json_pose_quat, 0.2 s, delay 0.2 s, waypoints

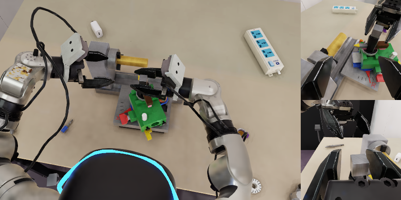R 345 83 200, -6 100 -4, 100 6 2, 37. L 348 162 207, 49 -76 -43, -84 -55 2, 70. Camera 46 -38 710, 44 13 -89, 28 -96 0
{"right": {"position": [0.345, 0.083, 0.200], "rotation": [0.500, -0.491, -0.529, -0.479], "gripper": 0.037}, "left": {"position": [0.348, 0.162, 0.207], "rotation": [0.262, 0.745, -0.397, 0.467], "gripper": 0.070}}

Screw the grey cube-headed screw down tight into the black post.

{"right": {"position": [0.350, 0.074, 0.201], "rotation": [0.513, -0.492, -0.516, -0.478], "gripper": 0.016}, "left": {"position": [0.348, 0.161, 0.208], "rotation": [0.263, 0.744, -0.396, 0.470]}}
